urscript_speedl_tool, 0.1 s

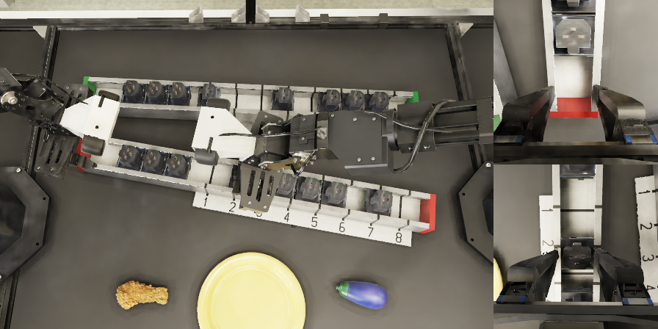R -12 617 189, -39 92 7, 18 0 98, 44. L -272 628 238, 19 98 -2, -18 1 -98, 45. Camera 684, -1 95 32, 100 1 0

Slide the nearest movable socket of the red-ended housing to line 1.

speedl(in_tool([-0.004, 0.005, 0.001, -0.04, -0.01, -0.01]), a=5) # right
rq_move(77) # right
speedl(in_tool([0.000, 0.000, 0.000, 0.00, 0.00, 0.00]), a=5) # left
rq_move(77) # left
